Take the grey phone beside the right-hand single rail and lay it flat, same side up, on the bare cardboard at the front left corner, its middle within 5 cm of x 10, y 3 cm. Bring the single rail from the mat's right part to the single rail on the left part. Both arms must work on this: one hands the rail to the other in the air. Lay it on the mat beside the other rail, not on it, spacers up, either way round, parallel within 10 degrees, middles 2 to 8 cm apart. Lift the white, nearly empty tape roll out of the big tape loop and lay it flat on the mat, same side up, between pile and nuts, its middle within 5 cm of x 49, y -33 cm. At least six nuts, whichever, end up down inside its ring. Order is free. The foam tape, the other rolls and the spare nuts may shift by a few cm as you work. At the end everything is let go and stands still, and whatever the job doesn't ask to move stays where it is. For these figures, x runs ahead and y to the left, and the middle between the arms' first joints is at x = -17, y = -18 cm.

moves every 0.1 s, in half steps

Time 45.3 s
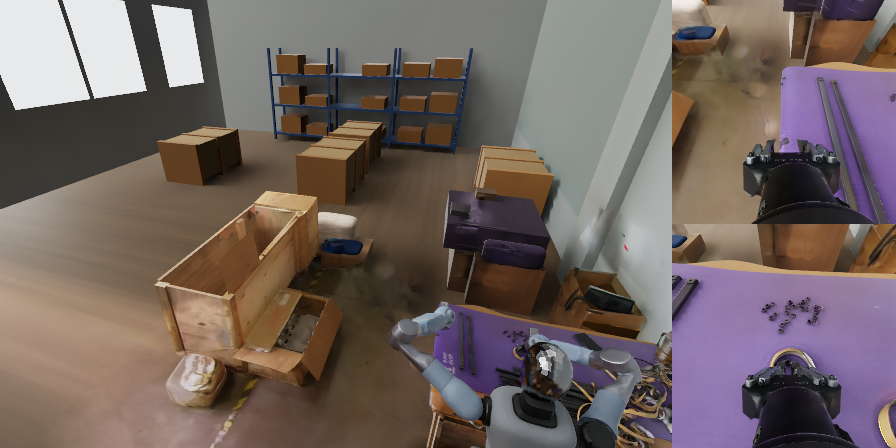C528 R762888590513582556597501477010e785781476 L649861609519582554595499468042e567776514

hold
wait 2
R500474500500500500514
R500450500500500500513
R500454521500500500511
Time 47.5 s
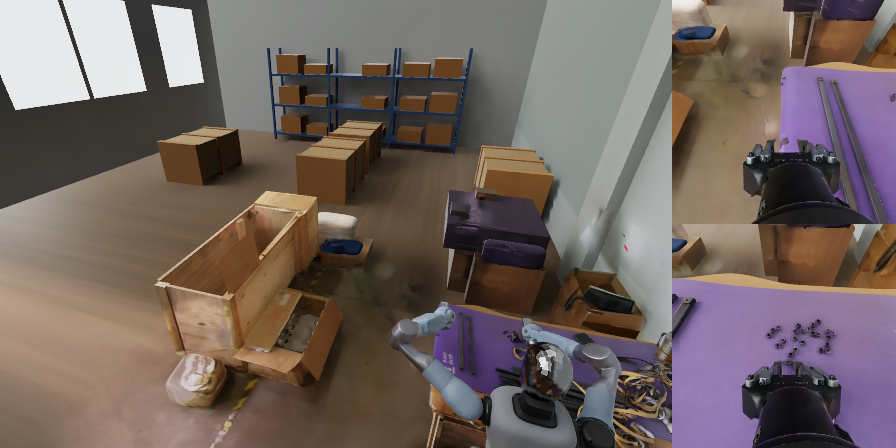C528 R762888608513582556597501477021e775786487 L649861609519582554595499468042e567776514

R504508498
R501504497
R501504497
R501504497
R501504497
R501504497
R501504497
R501504497
R501504497
R501504497
R501504497
R501504497
R501504497
R501504497500500500479
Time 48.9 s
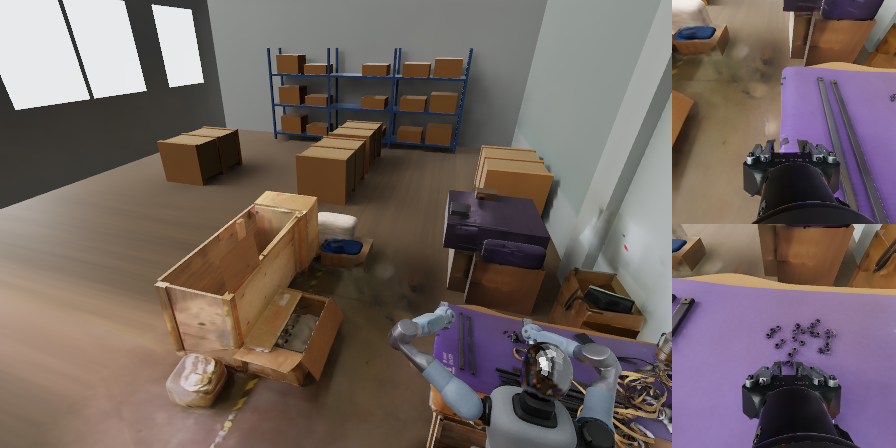C528 R762888608513582556597501477018e775786487 L649861609519582554595499468042e567776514

R501504497500500500479
R501502497500500500487
R501502497500500500490
R501502497498500501490
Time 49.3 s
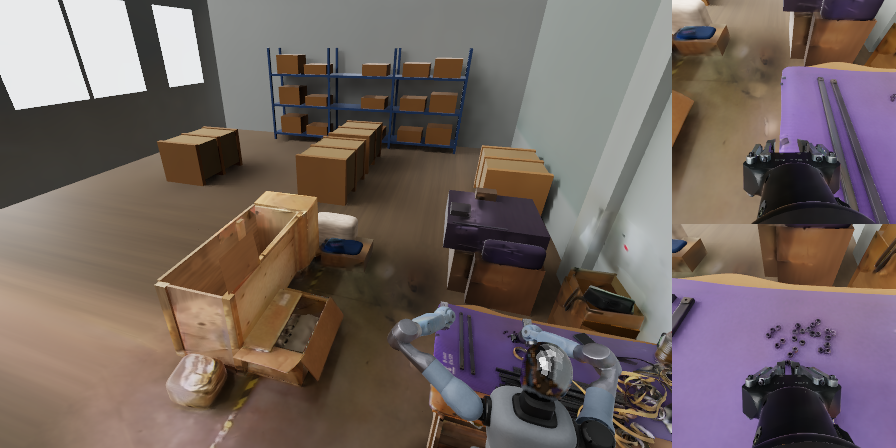C528 R762889608513581557597501477011e776786486 L649861609519582554595499468042e567776514

R502502499498500501490
R502478499
R502454499
R498446488
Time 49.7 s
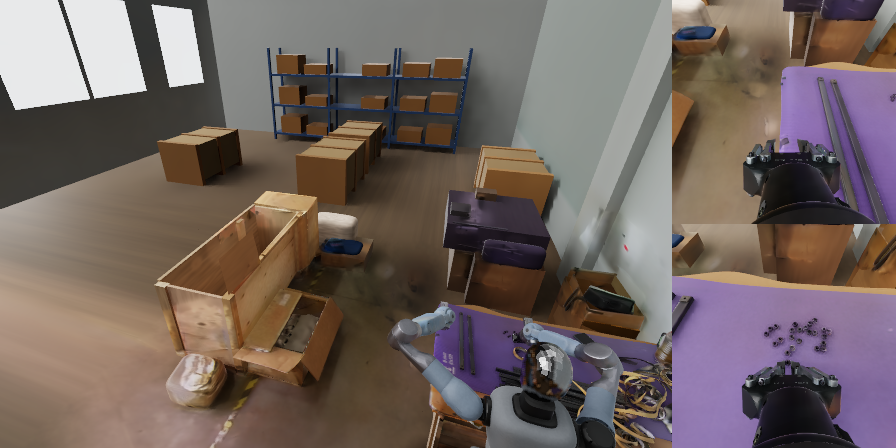C528 R763886605513583555597500477011e777784485 L649861609519582554595499468042e567776514

R493448479
R488468461
R486478453
R486486448
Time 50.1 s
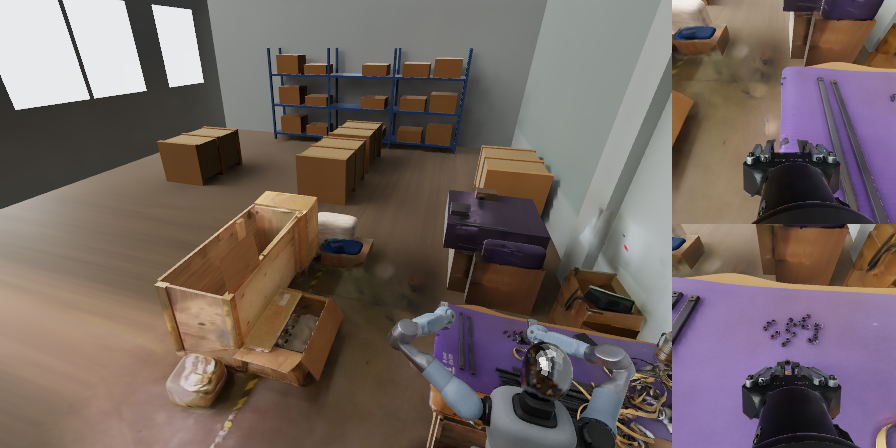C528 R763882596514582555597500476011e782779479 L649861609519582554595499468042e567776514

R486486448
R488486473
R490494481
R492500481
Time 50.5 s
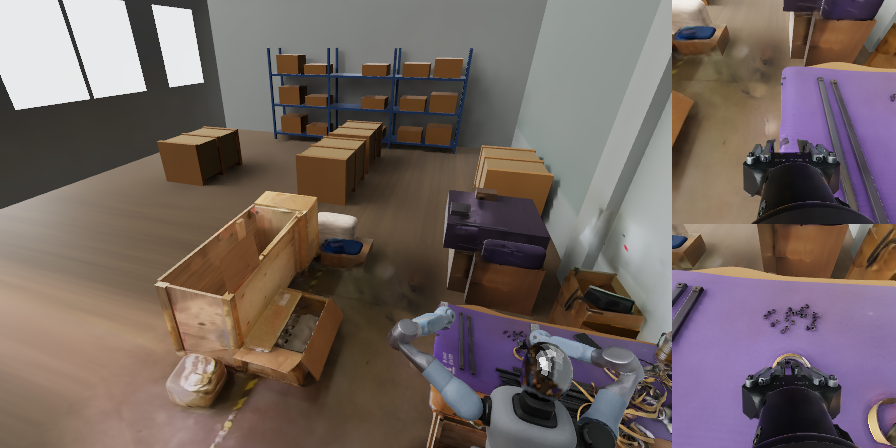C528 R762882589513583555597500476011e785778474 L649861609519582554595499468042e567776514

R496504480
R494504494
R496504505
R498506508
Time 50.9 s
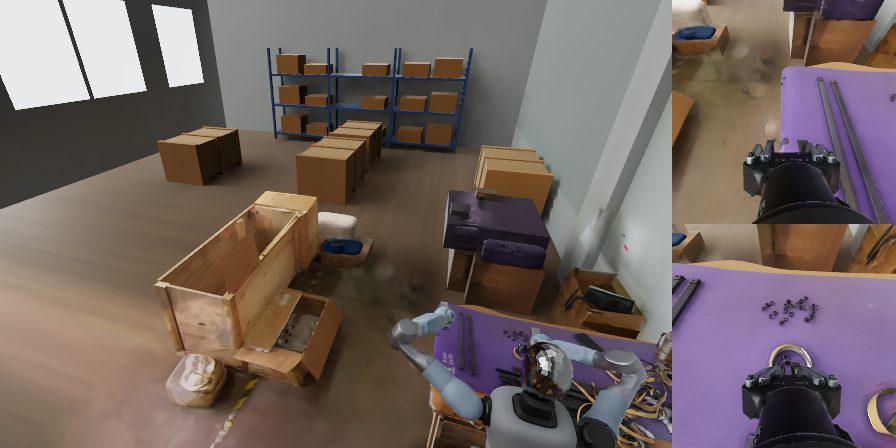C528 R762886586513583555597500477011e787779473 L649861609519582554595499468042e567776514

R496504509
R497502511
R498502513
R499502512
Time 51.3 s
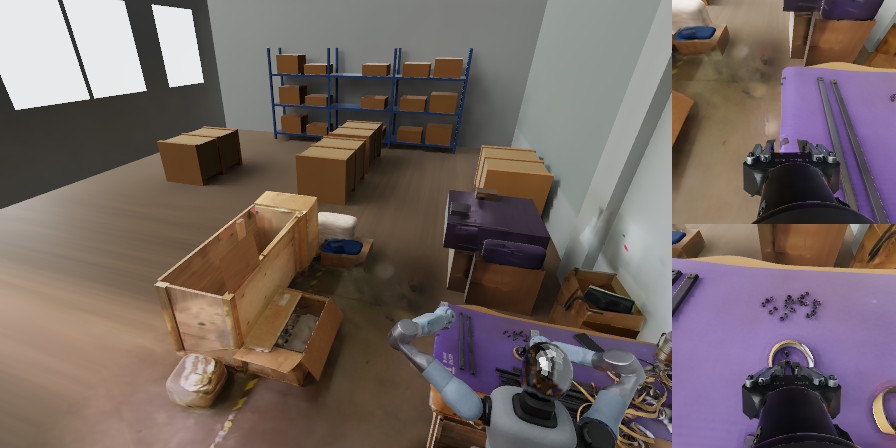C528 R761889586513583555597500477011e787780474 L649861609519582554595499468042e567776514

R498496513
R498492510
R498492508
R498492508
R498492508
R498492508
R498494508
R498494505
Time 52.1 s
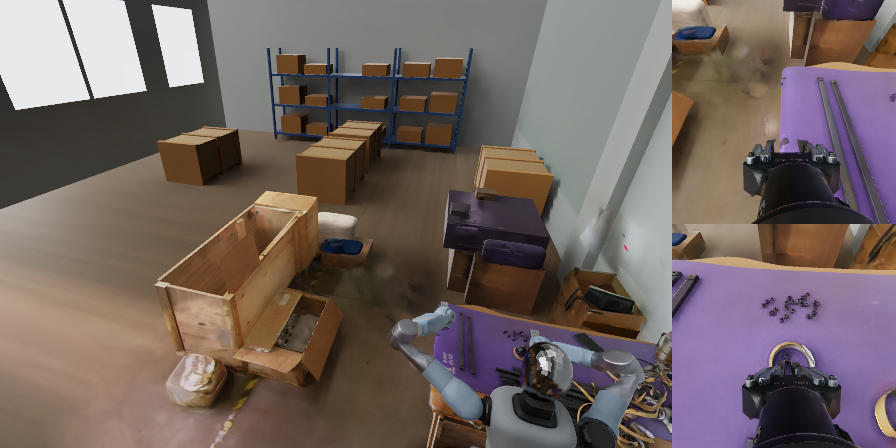C528 R761889586513582555597501477011e786780474 L649861609519582554595499468042e567776514

R498494505
R499494503
R499496503
hold
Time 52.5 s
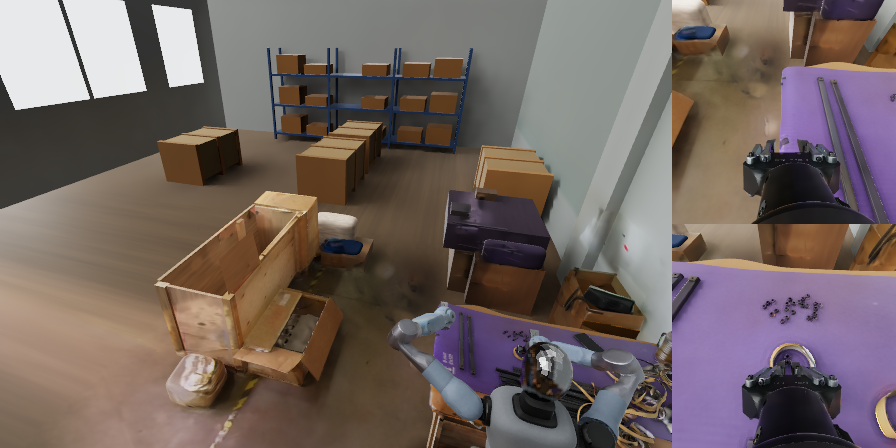C528 R761888587513582556597501477011e786780474 L649861609519582554595499468042e567776514

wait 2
R500474500500500500514
R500450500500500500512
R501452515502502499510
R503472528500506500500
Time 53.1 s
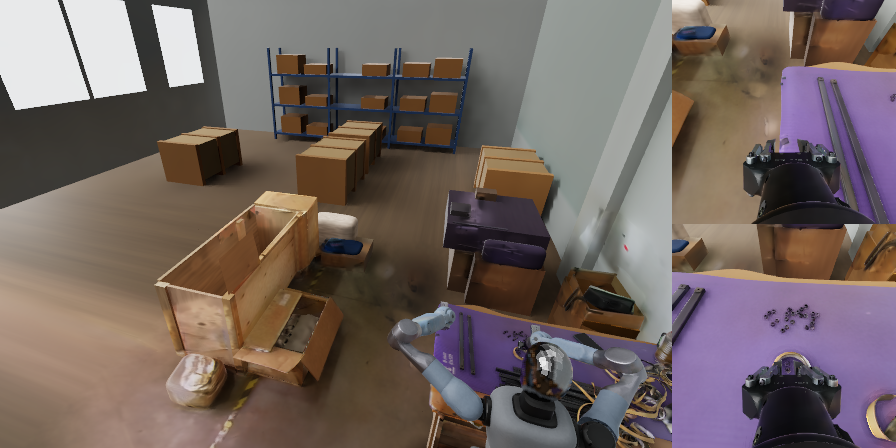C528 R761881589514582556597501476021e786777474 L649861609519582554595499468042e567776514

R506494540498510501500
R510502549500510500500
R510510549500510500500
R513510550500512500500
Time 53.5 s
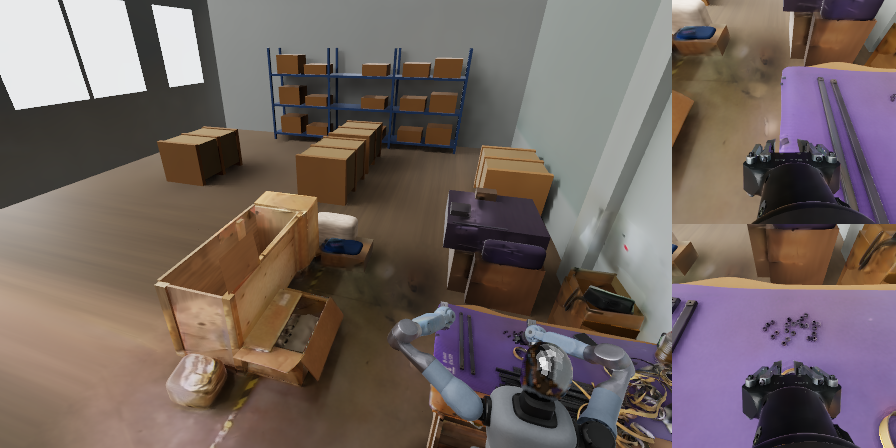C528 R762881598517582555595501469022e780780480 L649861609519582554595499468042e567776514

R511508551500512500500
R511508551500512500500e475542534
R510504531500508500500e492538518
R509510525500506500500
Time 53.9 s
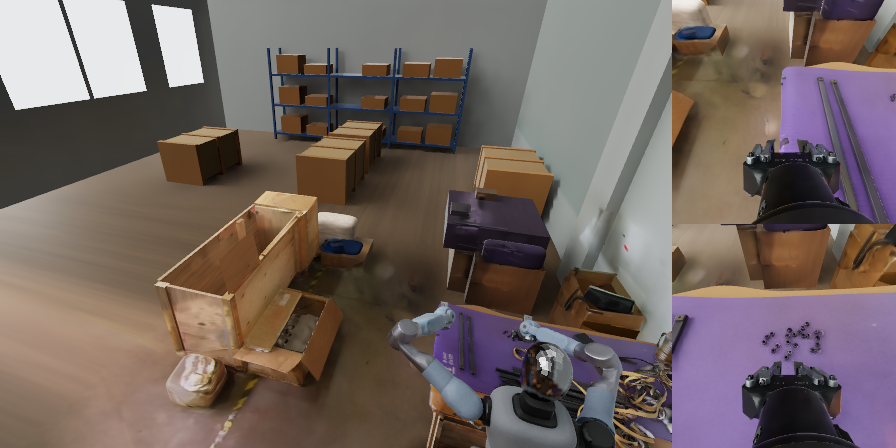C528 R763882607521581554593501463022e776786486 L649861609519582554595499468042e567776514

R507514526498506501500
R505516527498506501500
R506516515
R505520504e504530503
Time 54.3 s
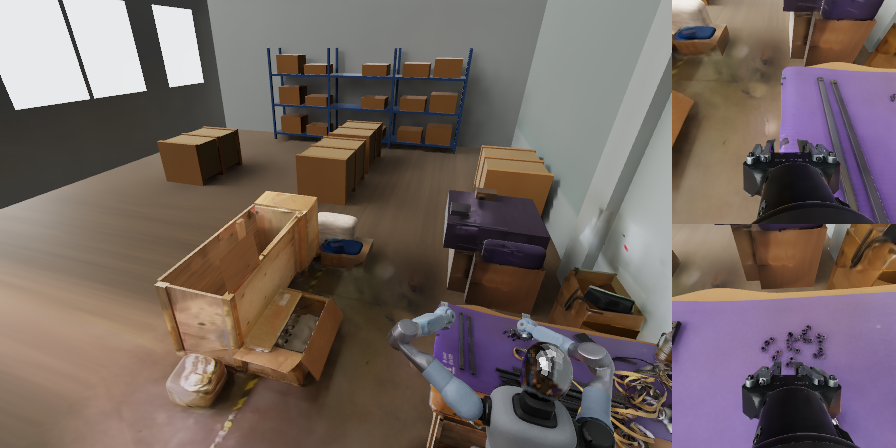C528 R764884611522582553592501461022e772790489 L649861609519582554595499468042e567776514

R502520499e509532500
R500522496
R504518498
R504518498
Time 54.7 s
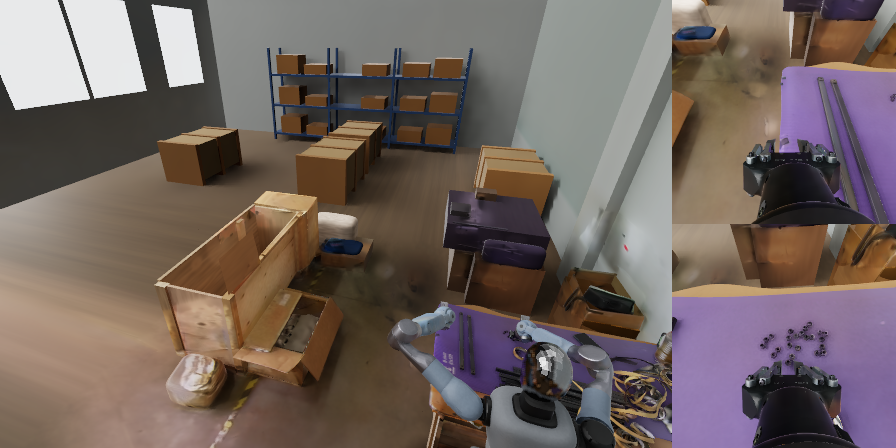C528 R764887611522582553592501461022e773794489 L649861609519582554595499468042e567776514

R502514499
R499510498
R502504499
R502504499
R502504499
R501504497
R499504498
R499504498
R499504498
R499504498
R499504498
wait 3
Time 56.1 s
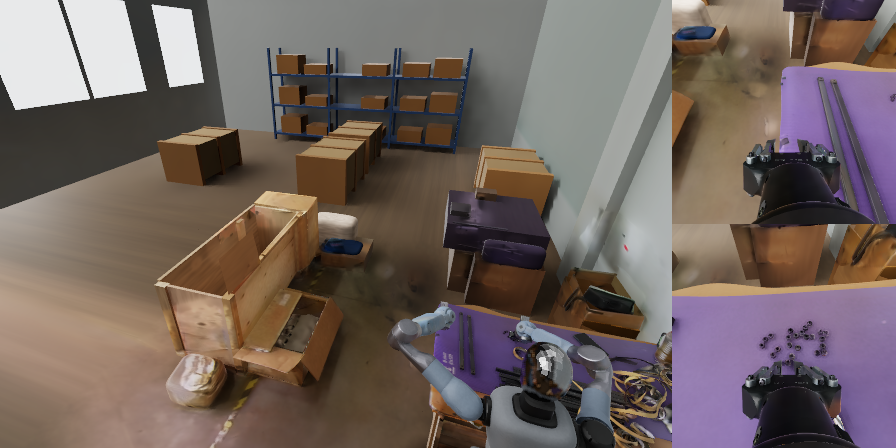C528 R764888611522582553592501461022e773794490 L649861609519582554595499468042e567776514

R501502497500500500478
R501502497500500500478
R501502497499502498487
R501502497499502498490
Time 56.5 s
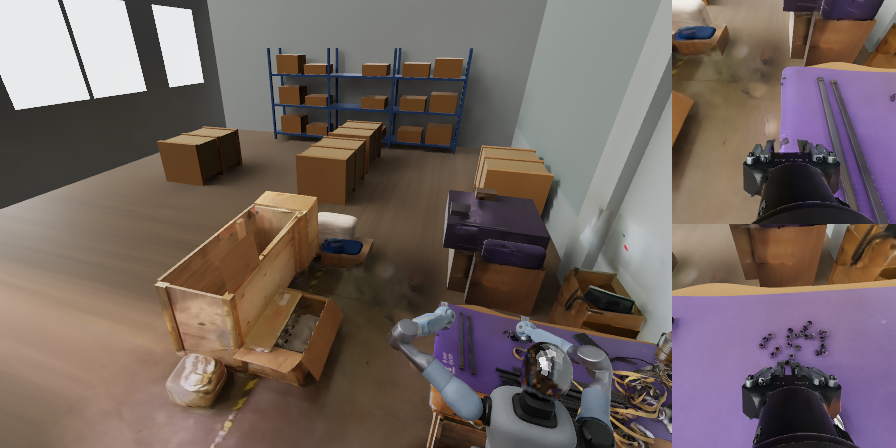C528 R764889611523582553592500460011e773794490 L649861609519582554595499468042e567776514

R499502498500500500490
R500502500501500502490
R500478500
R499454498
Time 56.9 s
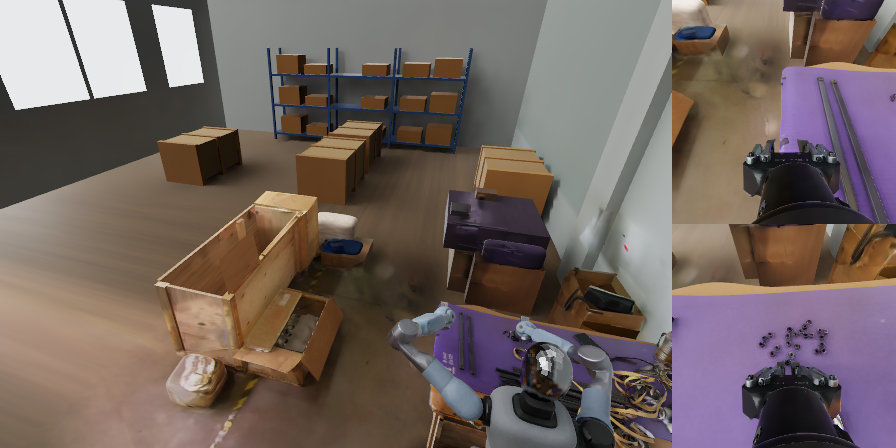C528 R765888610522582552592500460011e774793489 L649861609519582554595499468042e567776514

R497446486500496500490
R493450474503494501490
R490470456502492499490
R484482449502488499490
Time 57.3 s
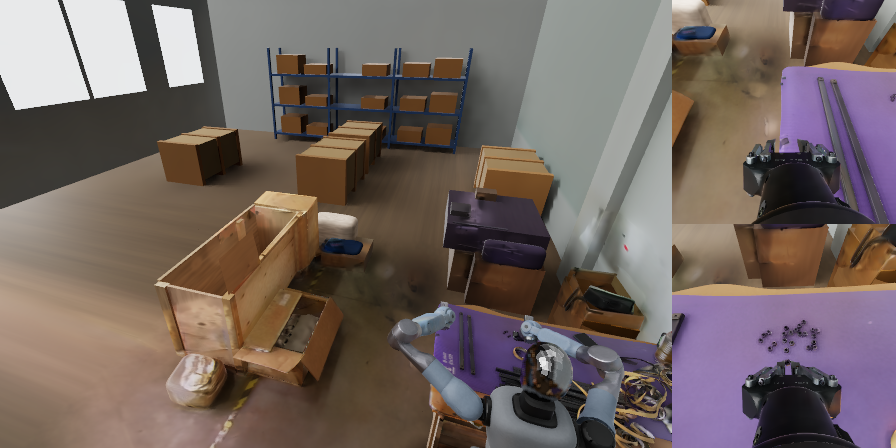C528 R764882603520582553593500464011e780788483 L649861609519582554595499468042e567776514

R484488445502488499490
R486488444503488501490
R484486445503488501490
R485486447502488499490
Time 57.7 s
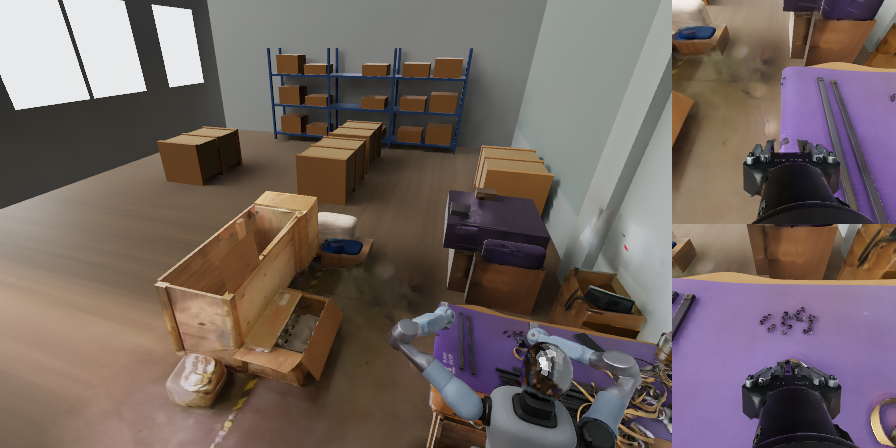C528 R762881591516582555596500471011e788785475 L649861609519582554595499468042e567776514

R486486469502492499490
R488496477503494501490
R492500477503494501490
R498504474
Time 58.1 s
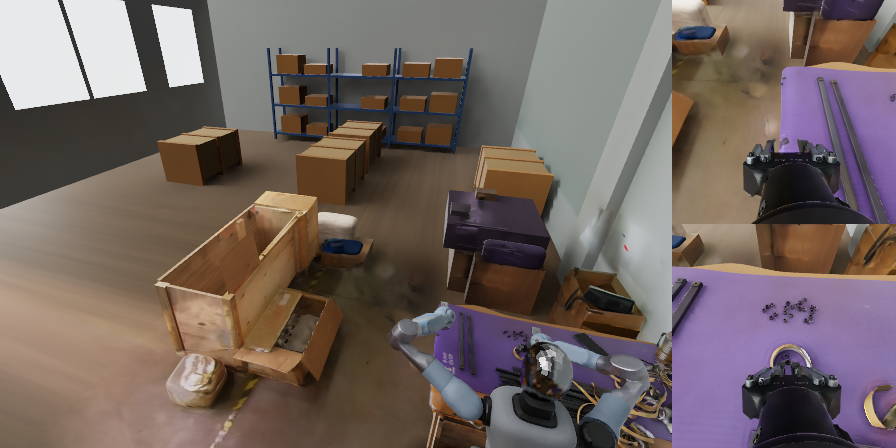C528 R761883584513582555597500476011e791785470 L649861609519582554595499468042e567776514

R495504491
R496506502
R498508505
R499506507
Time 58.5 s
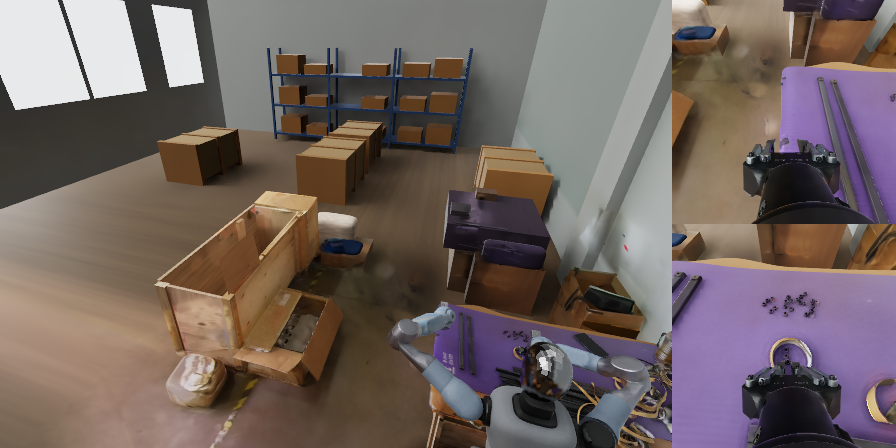C528 R760886583513583555597501476011e792786470 L649861609519582554595499468042e567776514

R498504510
R500504509
R500504509
R502498508
